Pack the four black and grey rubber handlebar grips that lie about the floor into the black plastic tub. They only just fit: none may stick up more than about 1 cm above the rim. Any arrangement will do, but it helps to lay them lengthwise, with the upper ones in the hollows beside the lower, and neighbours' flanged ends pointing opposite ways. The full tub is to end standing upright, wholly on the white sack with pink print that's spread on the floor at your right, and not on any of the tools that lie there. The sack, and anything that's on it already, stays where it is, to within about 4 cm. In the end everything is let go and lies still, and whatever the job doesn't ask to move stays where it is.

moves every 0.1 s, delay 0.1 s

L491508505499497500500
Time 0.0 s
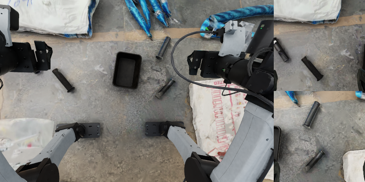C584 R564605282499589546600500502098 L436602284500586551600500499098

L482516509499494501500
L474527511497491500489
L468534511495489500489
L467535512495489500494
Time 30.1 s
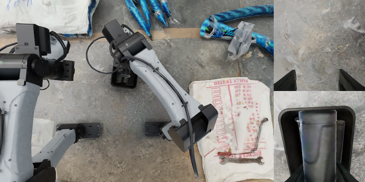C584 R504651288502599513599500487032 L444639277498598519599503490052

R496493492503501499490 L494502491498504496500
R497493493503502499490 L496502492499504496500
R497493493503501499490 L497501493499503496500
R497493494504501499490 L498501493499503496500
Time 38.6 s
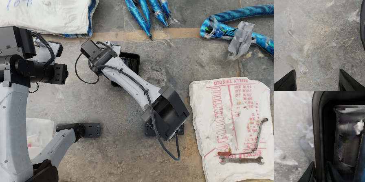C584 R490671286509598516599492489010 L439639274503598518599500486052

R508492490496499493495
R511480491496499492500
R513468493497499492500
R513460498500499495496
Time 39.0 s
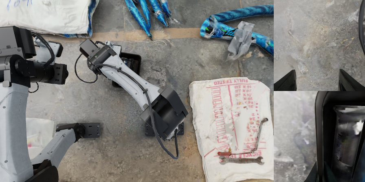C584 R491668285514598513599488489005 L439639274503598518599500486052

R515459502502499498496
R515469500
R512475498
R509478499503498499496
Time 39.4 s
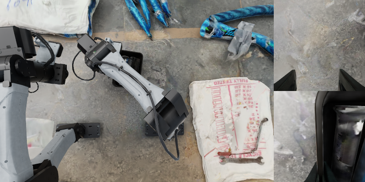C584 R492662285516598512598485489005 L439639274503598518599500486052

R506480500503498500496
R505481501504498500496
R505481501504498501496
R504483501504498501496
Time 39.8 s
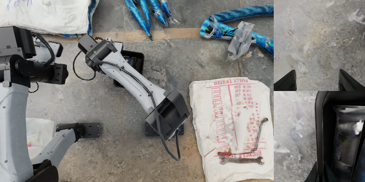C584 R493661285517598512598485489005 L439639274503598518599500486052

R503488501
R502496500
R501503500
R500504500
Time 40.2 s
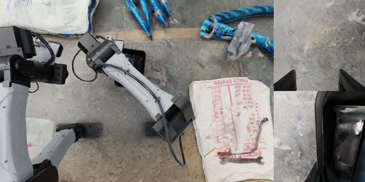C584 R494656285515598515599486490005 L439639274503598518599500486052

R499504501
R499504501
R499504500
R499504501
R499504501
R499503500
R499503500
R499503501
R499503501
R499503500
R499502500
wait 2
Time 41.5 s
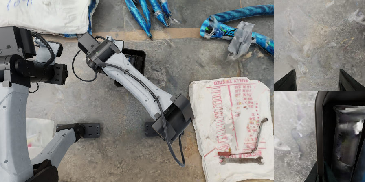C584 R494657285515598515599486490005 L439639274503598518599500486052

hold
R512500501
R524499502501500501496
R538498500
R545492498
R544484498503498503496
R529484500504497503496
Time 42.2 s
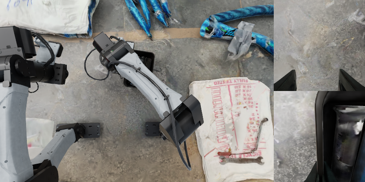C584 R506659285518598513598484488005 L439639274503598518599500486052

R529488498503496502496
R533492497502496502496
R541493495501496501496
R534491497501497502496
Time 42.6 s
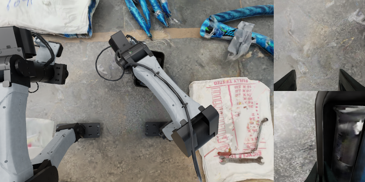C584 R517657285517598514598485488005 L439639274503598518599500486052

R532490497502496502496
R533492495502496502496
R538494491501496502496
R530494493501496502496
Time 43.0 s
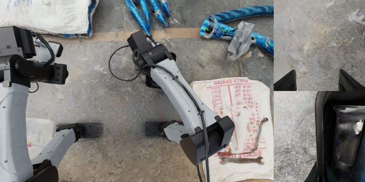C584 R530656284518597514598484487005 L439639274503598518599500486052

R529494493502496502496
R530495492502495503496
R536495490502495503496
R529495493502496503496
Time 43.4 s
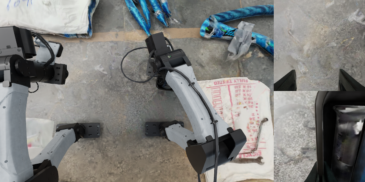C584 R542655282518597513598484487005 L439639274503598518599500486052

R527495492502495502496
R527497491502494503496
R534497488502495503496
R527496491503495503496
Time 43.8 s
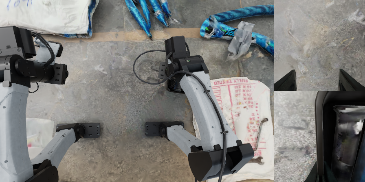C584 R554655279518598512598484486005 L439639274503598518599500486053

R525497491503494502496
R525498490503493502496
R532499487503494503496
R526497490503495502496
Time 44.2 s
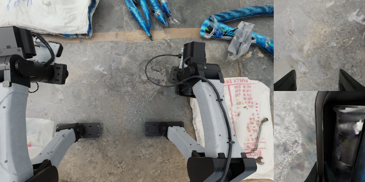C584 R566655274518598511598484486005 L439639274503598518599500486053

R524497491504494502496
R524498490504493502496
R530499486504493502496
R524498490505494501496
